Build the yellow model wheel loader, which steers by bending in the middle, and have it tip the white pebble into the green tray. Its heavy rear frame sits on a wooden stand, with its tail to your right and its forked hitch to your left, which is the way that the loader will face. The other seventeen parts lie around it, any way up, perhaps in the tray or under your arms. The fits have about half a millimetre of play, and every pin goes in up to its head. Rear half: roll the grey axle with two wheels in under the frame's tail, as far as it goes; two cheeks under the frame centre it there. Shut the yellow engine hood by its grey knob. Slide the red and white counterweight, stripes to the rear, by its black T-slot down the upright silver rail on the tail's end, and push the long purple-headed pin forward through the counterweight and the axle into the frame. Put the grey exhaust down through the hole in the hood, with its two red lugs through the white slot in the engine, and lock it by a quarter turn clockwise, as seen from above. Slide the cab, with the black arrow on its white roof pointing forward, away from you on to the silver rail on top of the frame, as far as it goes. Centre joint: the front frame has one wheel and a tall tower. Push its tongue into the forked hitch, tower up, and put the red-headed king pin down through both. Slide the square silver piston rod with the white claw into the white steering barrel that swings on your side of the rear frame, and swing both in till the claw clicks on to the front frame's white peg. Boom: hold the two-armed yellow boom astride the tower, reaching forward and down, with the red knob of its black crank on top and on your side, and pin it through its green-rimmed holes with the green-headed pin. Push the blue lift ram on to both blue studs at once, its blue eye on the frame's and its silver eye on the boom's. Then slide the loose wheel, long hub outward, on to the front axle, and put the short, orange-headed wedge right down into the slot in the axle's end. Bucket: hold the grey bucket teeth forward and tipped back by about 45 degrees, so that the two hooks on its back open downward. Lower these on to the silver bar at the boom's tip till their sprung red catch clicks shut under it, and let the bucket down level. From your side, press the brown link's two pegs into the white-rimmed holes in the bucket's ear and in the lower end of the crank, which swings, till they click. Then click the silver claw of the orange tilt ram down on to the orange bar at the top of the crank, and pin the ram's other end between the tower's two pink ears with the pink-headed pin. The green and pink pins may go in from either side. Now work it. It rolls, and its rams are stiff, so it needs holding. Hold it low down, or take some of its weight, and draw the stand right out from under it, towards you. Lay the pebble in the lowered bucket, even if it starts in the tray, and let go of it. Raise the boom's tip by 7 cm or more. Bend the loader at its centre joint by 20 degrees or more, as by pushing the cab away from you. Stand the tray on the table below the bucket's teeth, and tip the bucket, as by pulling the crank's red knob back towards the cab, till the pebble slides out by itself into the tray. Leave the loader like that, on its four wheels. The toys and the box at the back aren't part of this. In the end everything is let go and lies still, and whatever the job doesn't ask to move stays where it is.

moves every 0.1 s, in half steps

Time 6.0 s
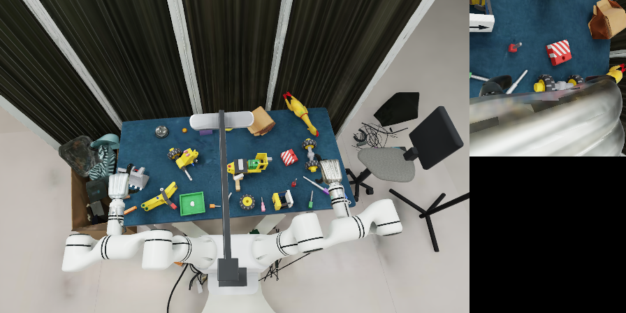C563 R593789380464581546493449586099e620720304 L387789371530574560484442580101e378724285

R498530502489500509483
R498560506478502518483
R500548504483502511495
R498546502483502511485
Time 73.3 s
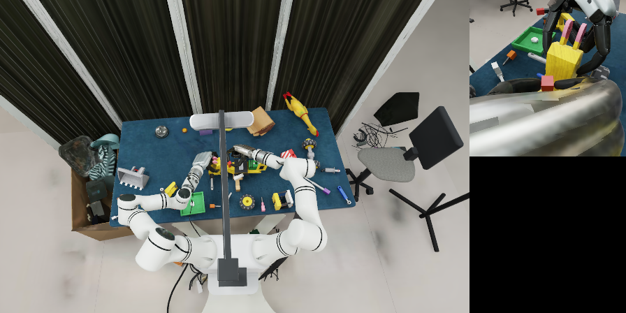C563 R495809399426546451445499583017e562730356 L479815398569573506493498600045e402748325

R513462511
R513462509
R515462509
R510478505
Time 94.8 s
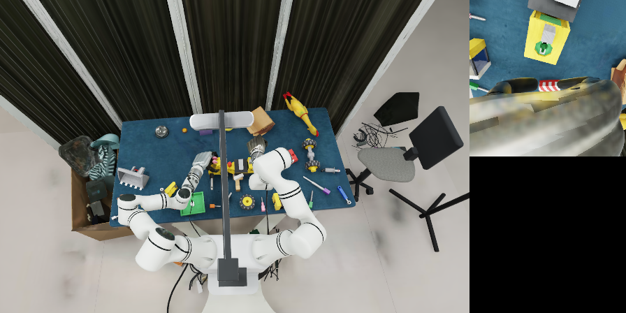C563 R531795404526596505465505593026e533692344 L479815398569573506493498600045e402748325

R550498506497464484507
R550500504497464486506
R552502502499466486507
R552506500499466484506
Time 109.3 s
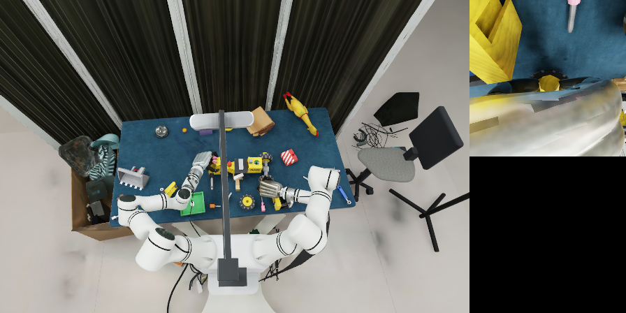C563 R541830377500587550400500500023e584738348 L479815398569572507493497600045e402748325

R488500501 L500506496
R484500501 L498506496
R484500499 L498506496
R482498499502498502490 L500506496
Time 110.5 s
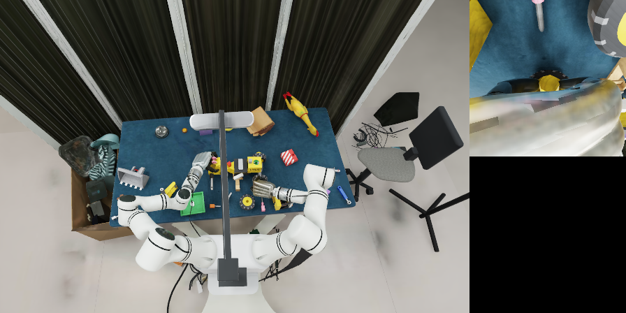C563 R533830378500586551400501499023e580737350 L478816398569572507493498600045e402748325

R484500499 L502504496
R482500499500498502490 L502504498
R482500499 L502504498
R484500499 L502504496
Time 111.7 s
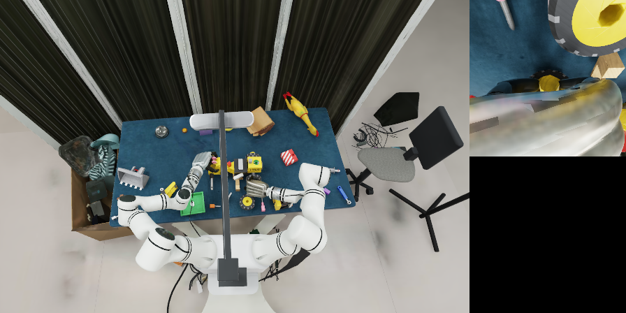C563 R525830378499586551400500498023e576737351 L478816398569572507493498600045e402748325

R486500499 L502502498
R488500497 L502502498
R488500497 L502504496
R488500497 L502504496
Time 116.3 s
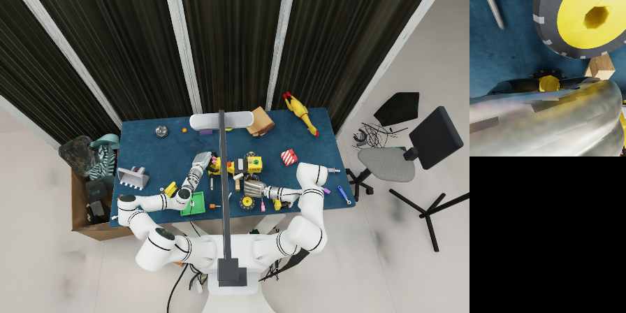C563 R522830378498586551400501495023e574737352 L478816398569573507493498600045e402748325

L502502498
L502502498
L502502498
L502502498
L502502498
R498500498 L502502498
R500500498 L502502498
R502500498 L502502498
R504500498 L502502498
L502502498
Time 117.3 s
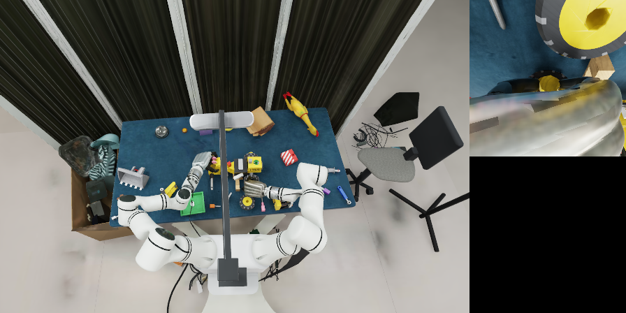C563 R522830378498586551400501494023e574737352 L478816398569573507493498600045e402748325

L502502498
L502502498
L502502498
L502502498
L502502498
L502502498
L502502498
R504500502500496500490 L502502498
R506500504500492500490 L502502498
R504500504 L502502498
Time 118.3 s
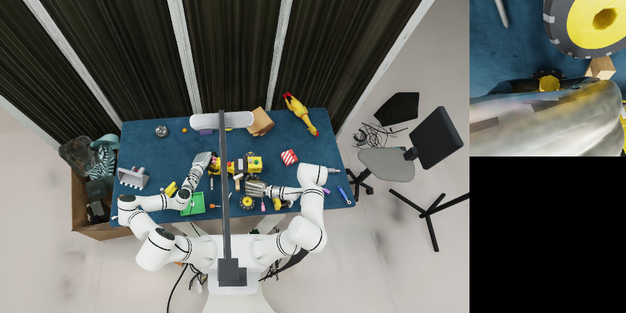C563 R523830378496586551400500491023e574737352 L478816398569573507493498600045e402748325

L502502498
L502502498
L502502498
L502502498
L502502498
L502502498
L502502498
R500500502 L502502498
R500500504 L502502498
R500500504 L502502498
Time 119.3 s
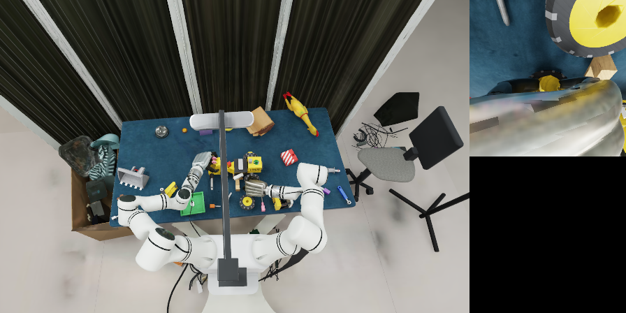C563 R523830379496586551400500491023e574737352 L478816398568573507493498600045e402748325

R500502504 L502502498
R500502506 L502502498
R498500504 L502502498
R500500500
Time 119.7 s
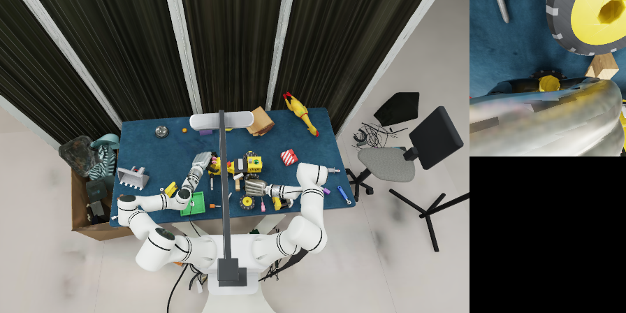C563 R523830380496586551400501490023e574737352 L478816398569573506493498600045e402748325

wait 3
R500500498
R500500494500498500490
R500500496
hold
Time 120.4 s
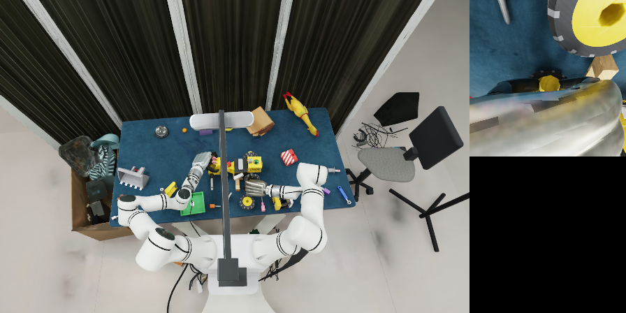C563 R523830379496586551401501490023e574737352 L478816398569573506493498600045e402748325

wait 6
R498500496
R499500494
R498500496
hold
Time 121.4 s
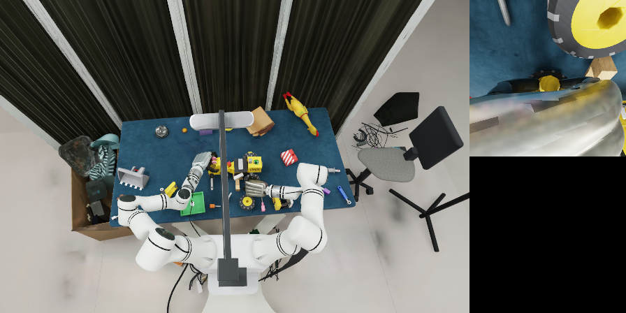C563 R523830379495586551401501490023e574737352 L478816398568573506493498600045e402748325

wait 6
L502500498
L502498498
L502496498
L502496498
L502496498500500500517
L502496498500500500517
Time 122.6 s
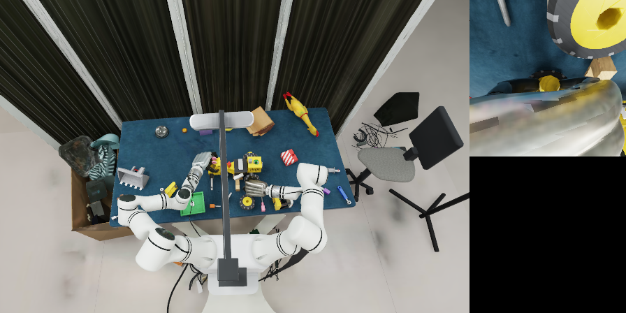C563 R523830379495586551401501490023e574737352 L478816397568573506493498600046e402748325

L502496500500500500513
L500496504
L500496504
L500496504
L498496504
L498496504
L500496504
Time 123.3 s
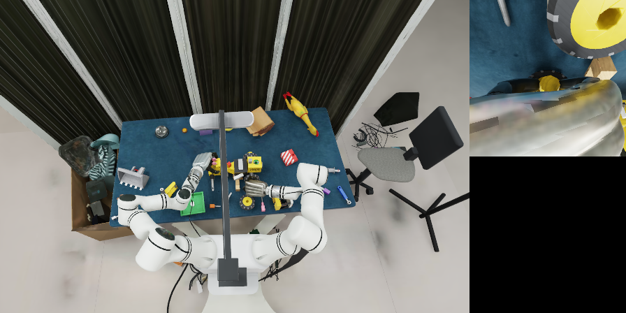C563 R523830379495586551401501490023e574737352 L479816397568573505494499600049e401747325

R500500500500500500516 L488482503
R500500500500500500516 L478468502
R500500500500500500511 L471460506
L471460506
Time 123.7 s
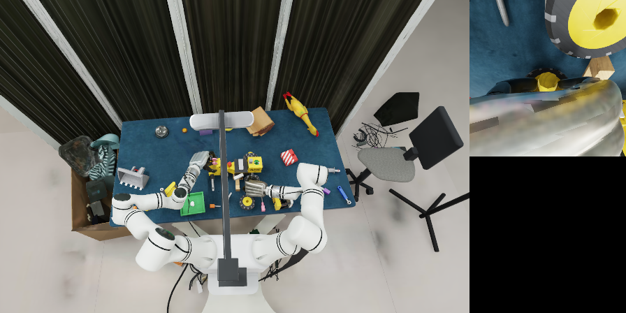C563 R522830378495586551401500489027e574737352 L475811396568573505494499600049e398743325

R504488494 L472462504
R505474488 L472462504
R505472490 L484474505
R505478492 L494488505
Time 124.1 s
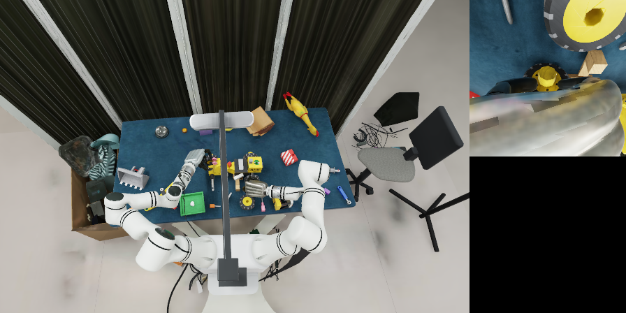C563 R522825376495586551401500490027e575733353 L471806396568573505494499600049e394738324

R505482492 L498494504
R504490496 L498494504
R504492496 L498494506
R504490494 L498494506
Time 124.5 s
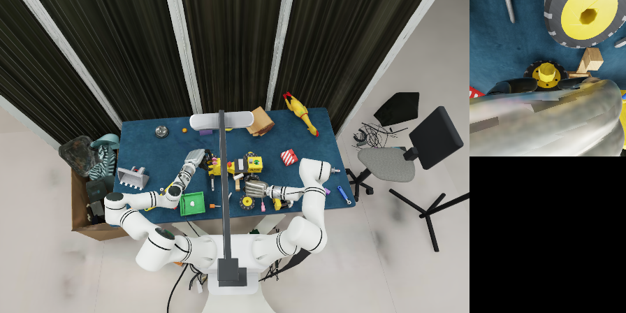C563 R522823375495586551401500490027e575730353 L471806396568573505494499600049e394738324

R504488494 L498494506
R504488496 L498494506
R504488496 L498494506
R504494498 L498494506
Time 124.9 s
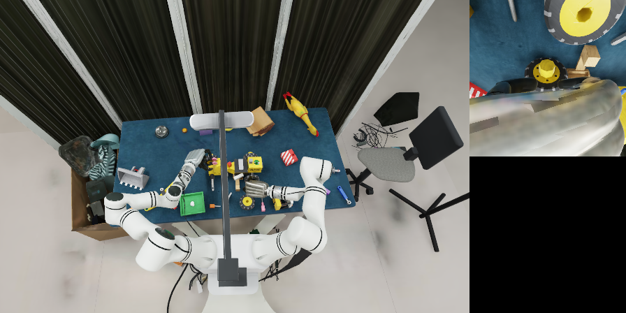C563 R523820374495586551401500490027e575728353 L471806396568573505494499600049e394738324

R504500498 L498496506
R506502500 L500498504
R506502500
R504502500
R504502500
R504502500
R504502500
R504502500
R504500500
hold
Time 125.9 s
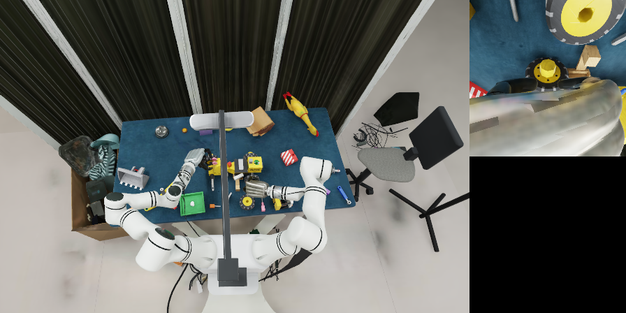C563 R523820374495586551401500490027e576727353 L471805397568573506493498600049e394738323

hold
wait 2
R511478511500510500512 L471492492504498502500
R522454522500520500512 L443484481509496507500
R526444530500524500507 L430482478511494509500
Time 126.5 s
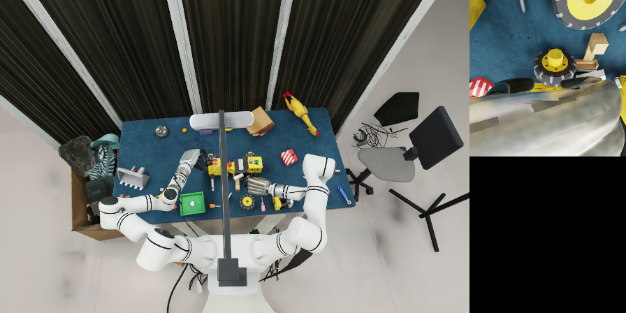C563 R526814377500586551400501499035e577722353 L464803395566574511491493599049e391737318

R514466519500514500500 L457490484507498507500
R514472519500514500513 L457490484507498507500
R520466522500520502513 L446484479509496507500
R526458530500524502508 L432484476511494509500
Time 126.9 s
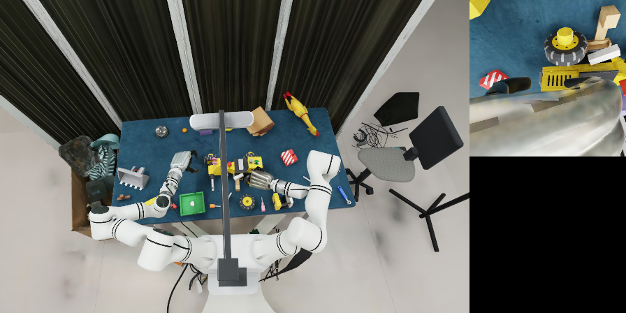C563 R531807381506586550401500512044e579716352 L453800392562576518489486598049e385736309

R515474517500514500500 L457492484507496507500
R512484519500514500512 L457492484505496506500
R520486522498520502512 L446484479509498507500
R526480530500524500507 L430484476511496509500
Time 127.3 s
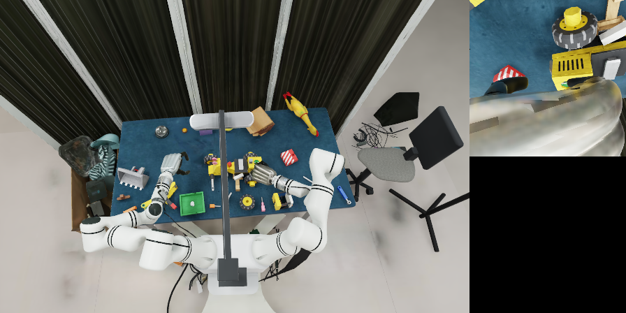C563 R535803385513587548403500525053e580711351 L443797389558578525487478597049e382734299

R515488517502514500500 L459492485505498506500
R513492517500514502512 L461490485505498506500
R520492522498520502512 L448482480509496509500
R526490528500524500508 L430484476511494511500
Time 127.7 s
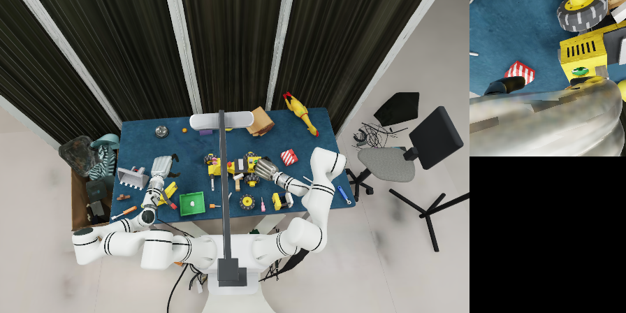C563 R539801389519587546407500537062e580710351 L432794385553579531486472595049e379731290

R515494517500514500500 L459490485507498507500
R515496517500514502512 L455492484507498509496
R520496524500520502512 L443484481509496509500
R524496528500524500507 L428486478511494511500
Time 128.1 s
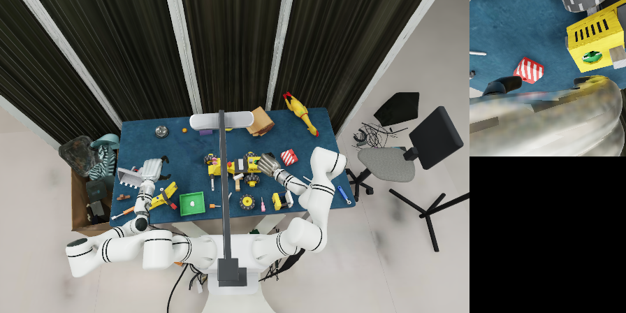C563 R543801393525587543413500549071e580709351 L422790382549578538485464592049e379728281

R513498517500516500500 L457490486507496507500
R501500506 L453492484507496509500
R496500500 L443484481509496509500
R496498500 L426484478511494513500
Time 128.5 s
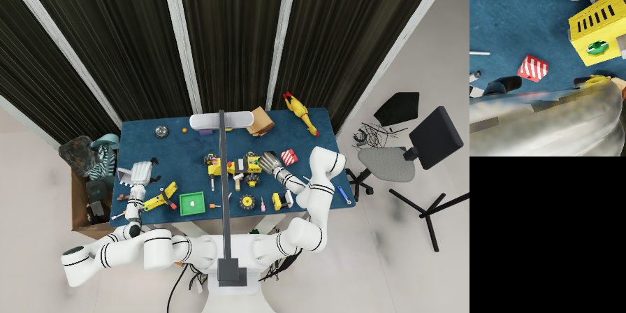C563 R545800395527587542415501553071e580709351 L411787379544578545484457589049e379725275

R496498500 L457490486507496509500
L455494484505496508500
L446486479509496509500
L432486476511494511500
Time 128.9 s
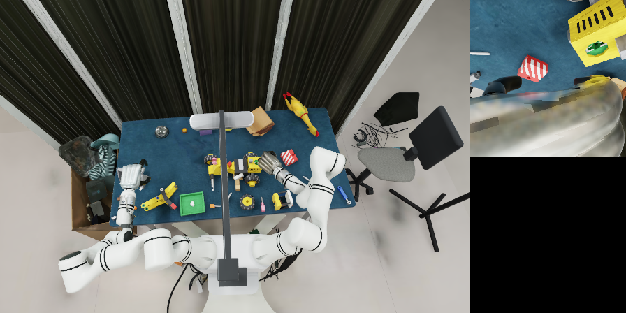C563 R544800395527587542415501553071e580709351 L401784376538576552484450585049e380722271

L457492484505498506500
L465494487503498506500
L467492487505498506500
L465494487505496506500
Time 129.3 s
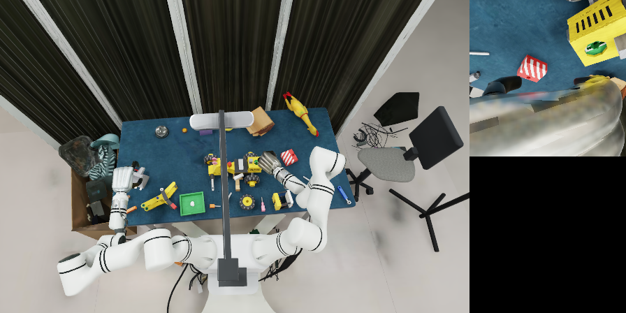C563 R544800395527587542415500553071e580709351 L394782373534575556484446583049e380721269

L473496490504498504500
L479496490502498502500
L483498493502498504500
L485498493
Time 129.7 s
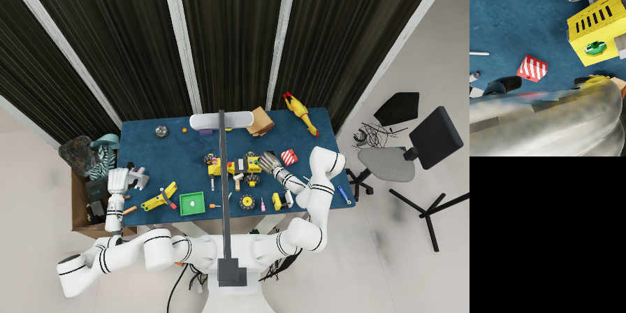C563 R544800395527587542415500553071e580709351 L390781372532575558484444581049e380721268

L485500493502498502500
L485500493
L487498493502498502500
L490500495
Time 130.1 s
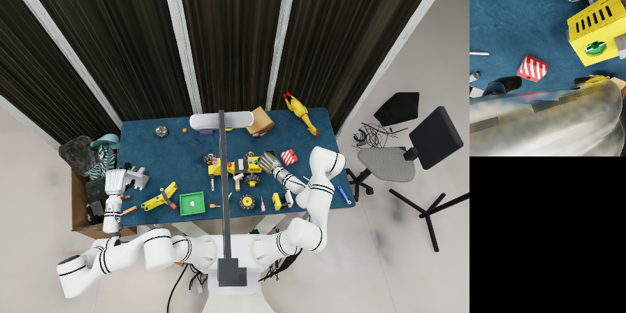C563 R544800395527587542415500553071e580709351 L387780371530574560484442580049e380721268

L496502498
hold
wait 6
R517504517500514502511
R533508535500530502511
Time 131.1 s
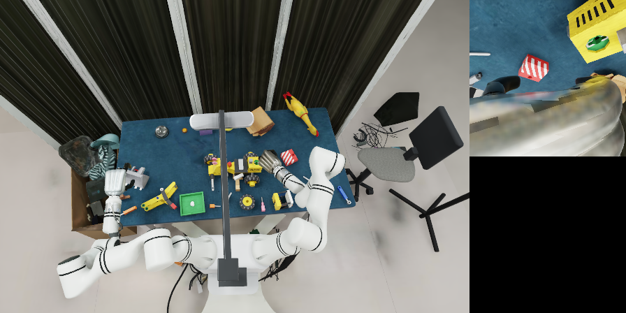C563 R546801397529587540419500559077e579710352 L387780371530574560485442580049e380721268

R541516542498536500511
R541520540498536500508
R541530538498536500505
R541540538498536502500
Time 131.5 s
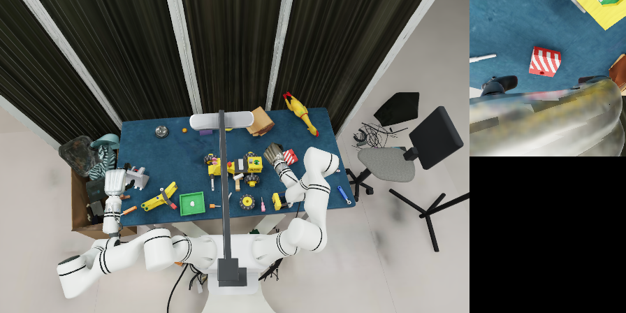C563 R555805406538587530438500578082e576715353 L387781371530574560484442580049e380721268

R533550533498532502500
R530558527498526500500
R526556520498522500500
R517534511498514500500
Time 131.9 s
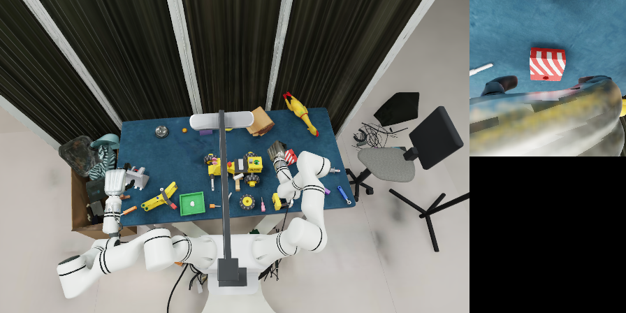C563 R560815412543588523453500588082e572724355 L387781371530574560484442580049e380721268

R511528507498508500500
R513530507
R516532503498504502500
R514526503498504500500
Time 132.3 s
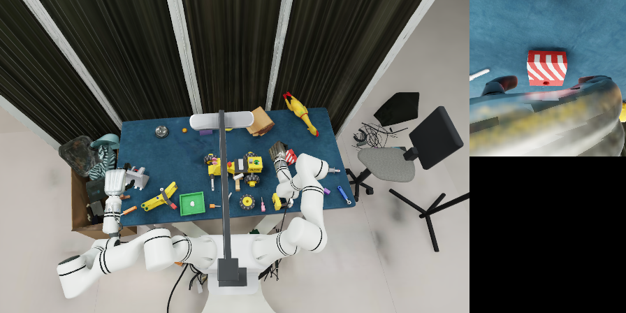C563 R562820413543588521456500590083e572728354 L387781371530574560484442580049e380721268

R510522503
R508518503498504500500
R510516503
R508516501
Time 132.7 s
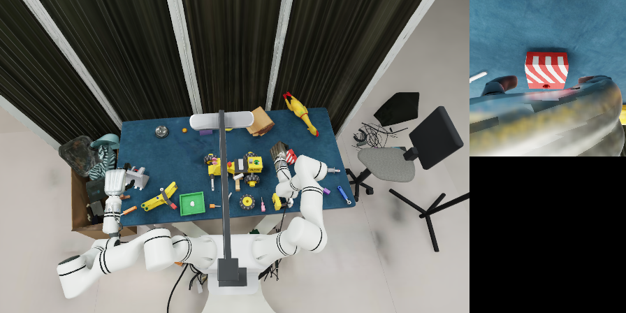C563 R564823415543588520458500591083e571731354 L387781371530574560484442580049e380721268

R508516501500502500500
R506516500
R506510499
R504506498
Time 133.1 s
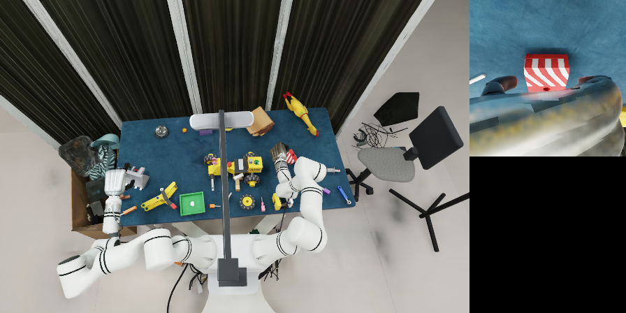C563 R565825415543588520459500591083e571733354 L387781371530574560484442580049e380721268

hold
hold
R502502498
R502502498
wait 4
R504506500
R506512502
R506514502
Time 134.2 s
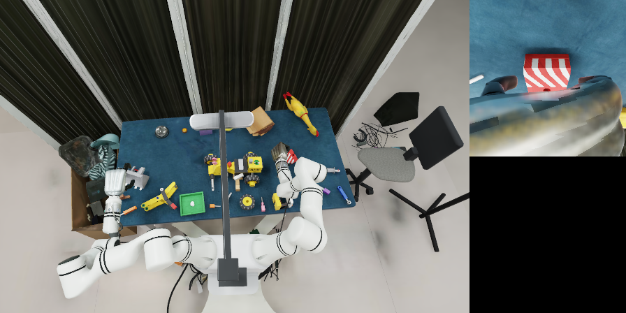C563 R566826415544588520459500591083e572734353 L387781371530574560484442580049e380721268

R504514500
R506514500
R506516502
R506514502
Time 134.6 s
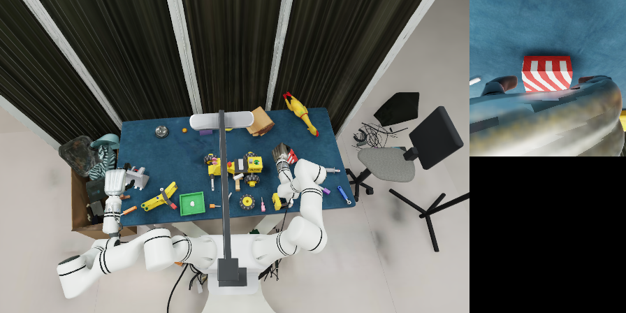C563 R567829416544588520459500591083e572736353 L387781371530574560484442580049e380721268

R504514500
R504514500
R504512500
R504512502
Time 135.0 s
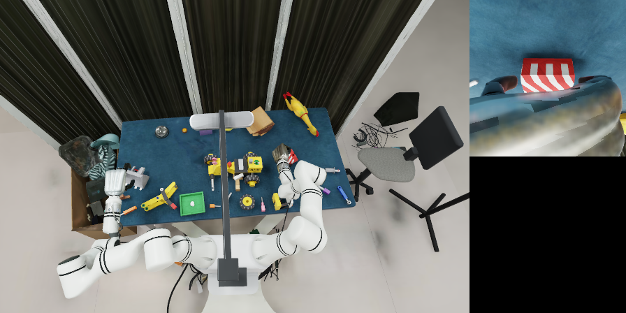C563 R568831416544588520459500591083e572738352 L387781371530574560484442580049e380721268

R504512502
R504512500
R502508500
hold
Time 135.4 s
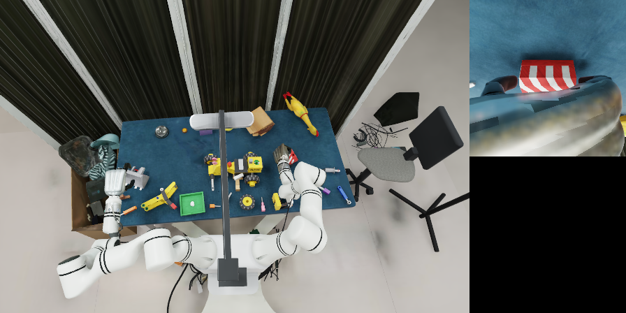C563 R569833416544588520459500591083e572740352 L387781371530574560484442580049e380721268

hold
hold
hold
R500500500500500500460
R500500500500500500460
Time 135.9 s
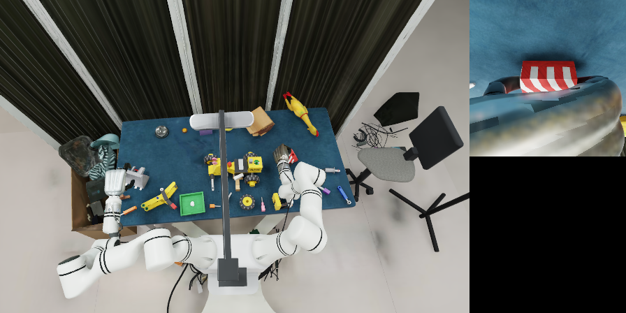C563 R569833416544588520459500591067e572740352 L387781371530574560484442580049e380721268

R500500500500500500460
R500500500500500500460
R500500500500500500460
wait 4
R494472498497502510490
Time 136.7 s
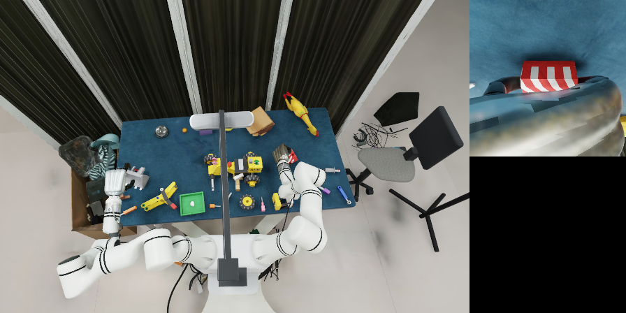C563 R569833416542589518459501591067e573739352 L387781371530574560484442580049e380721268

R489446493494504522490
R484446499496506530490
R480466496495506534490
R479480488493506534490
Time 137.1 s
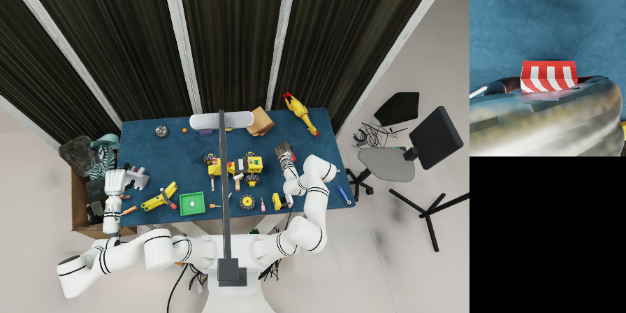C563 R565825414522597512463497593067e580728352 L387781371530574560484442580049e380721268

R481478490493506534490
R481478492493506536490
R481478490493506536490
R481478488491506535490
